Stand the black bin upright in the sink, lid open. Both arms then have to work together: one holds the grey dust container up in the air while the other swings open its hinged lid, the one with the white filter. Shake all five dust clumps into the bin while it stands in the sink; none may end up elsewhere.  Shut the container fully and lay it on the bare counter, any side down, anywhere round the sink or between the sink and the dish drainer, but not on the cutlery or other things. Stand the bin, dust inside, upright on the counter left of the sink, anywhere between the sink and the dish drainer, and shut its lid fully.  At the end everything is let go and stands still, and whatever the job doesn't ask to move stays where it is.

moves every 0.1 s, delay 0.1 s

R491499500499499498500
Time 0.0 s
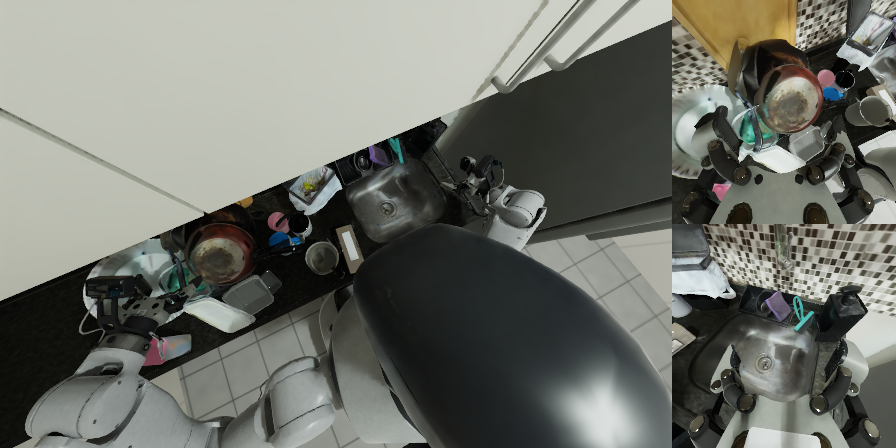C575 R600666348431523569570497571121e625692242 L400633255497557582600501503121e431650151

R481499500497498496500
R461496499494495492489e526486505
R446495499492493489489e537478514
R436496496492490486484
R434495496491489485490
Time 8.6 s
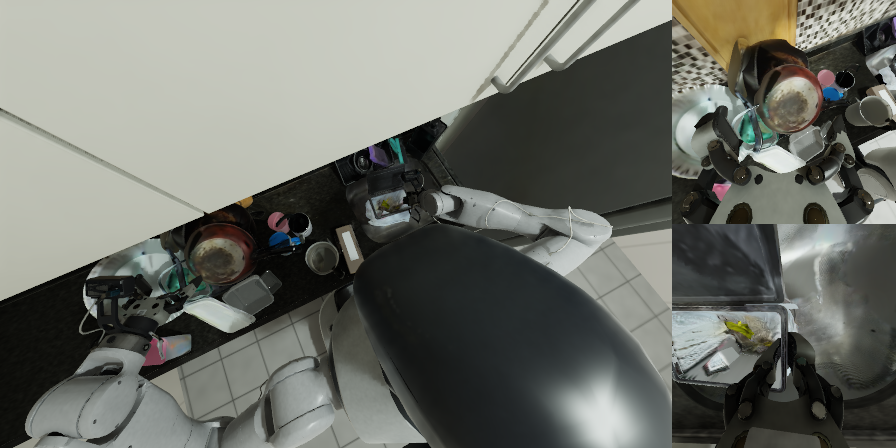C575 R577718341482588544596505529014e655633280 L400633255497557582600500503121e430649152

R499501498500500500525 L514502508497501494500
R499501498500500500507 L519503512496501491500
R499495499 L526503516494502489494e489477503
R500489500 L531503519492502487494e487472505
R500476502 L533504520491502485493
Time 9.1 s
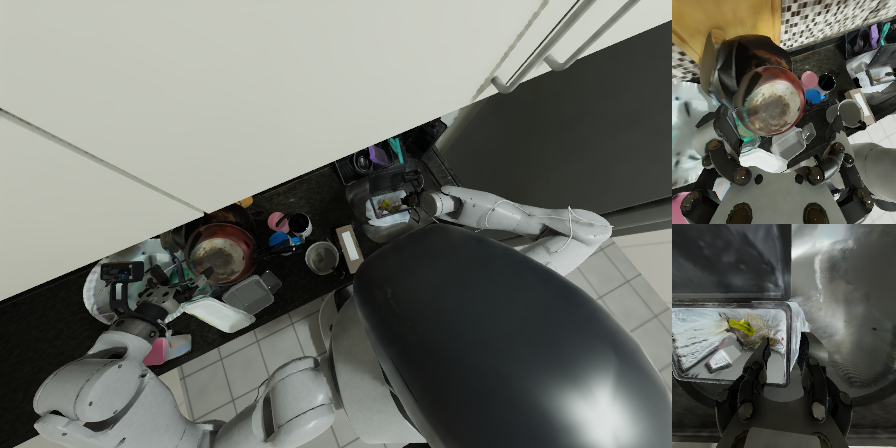C575 R577717340482589543596505529039e655633279 L410634261508562578599484503117e427643153

R501467502 L534505521492502484500
R494461499500500500506 L534505521492502485494
R487461495499500500506 L534504521491502485500
R472466487497500499517 L534504521491502484494
R459472479495500497514 L533505521491502484500
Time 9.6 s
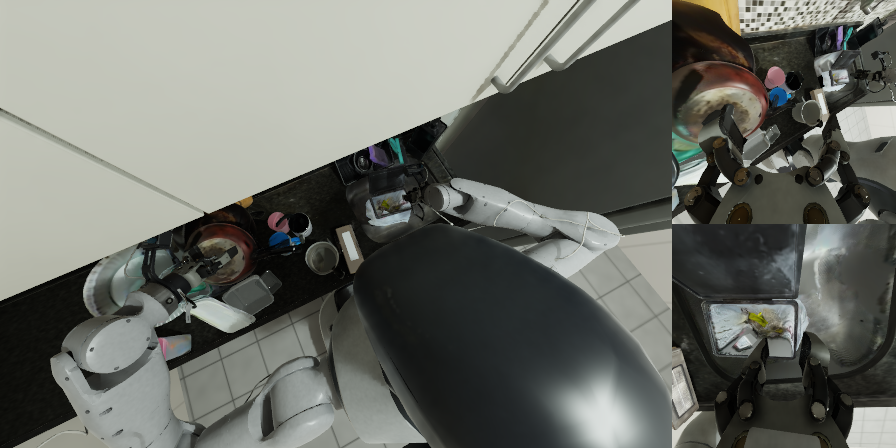C575 R574702337484590540596504528047e656631279 L428635272530567568590456504109e420629159

R458480480494495501523 L533505521491502485495
R467486486495495501517 L519504512495501492500
R484493492499502496510 L504503503
R473489485499505494500e444389530 L514502509496500493500
R458484476497506492512e419378535 L529503518493501486500
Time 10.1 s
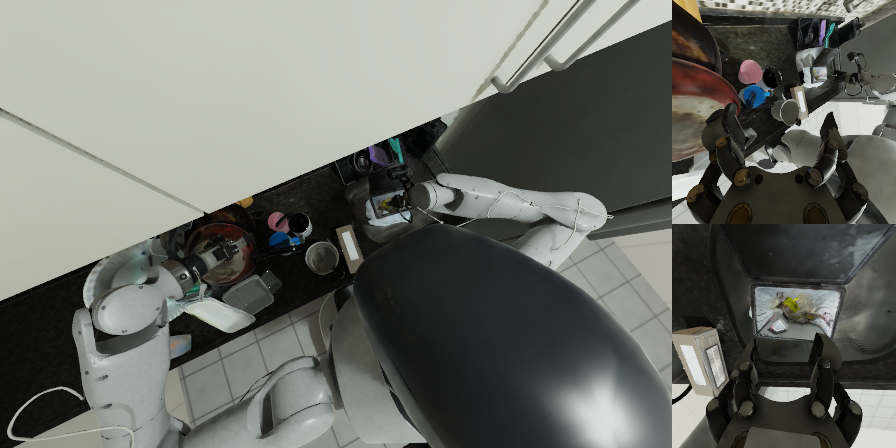C575 R557696327480594527594510533073e645624291 L439636280544566561580441507104e417619166

R454481473496506487512e401382532 L534505521491502484500
R453486473495508484513e390399525 L531506520491501485493
R446491470494507484507e384421518 L530506519491501486493
R437497464493504486508e384446511 L526505516493501488494
R431502461493501489505e391469505 L521505514494501490500
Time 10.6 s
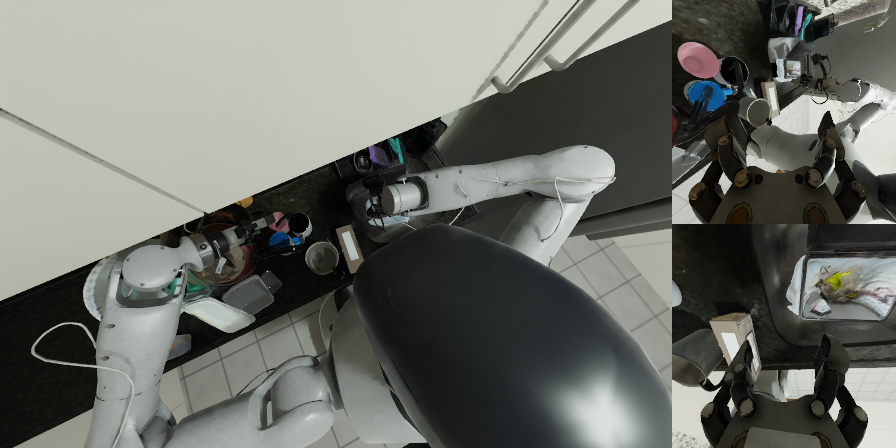C575 R535692312491599514596505528090e615596303 L456637290563559552561422514097e415608177

R439506465494497493506e415489499 L514504510496501493500
R451507471494497495500 L509503507497501496500
R467504481495499497500 L504501503
R477503487497500498500
R490501494e482492490
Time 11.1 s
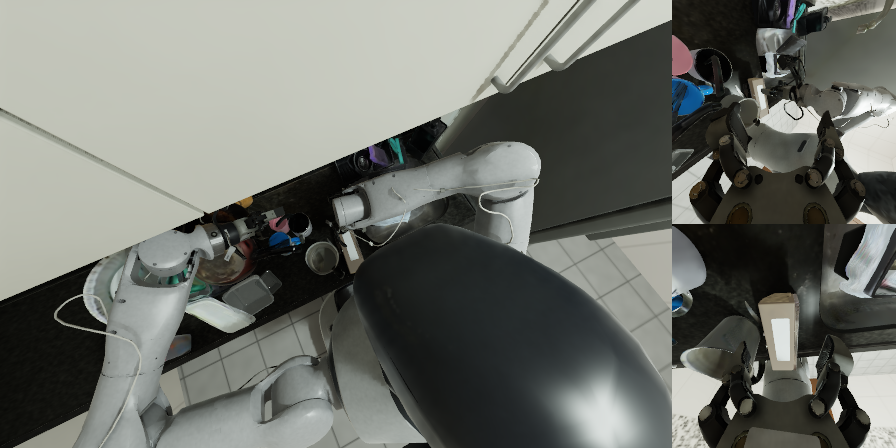C575 R510694297501600502596498528096e580590303 L461638293569555547554418518096e415605184

R497500499e491491492
R501499504
R500500502
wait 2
R500508501500499500500
R501516500
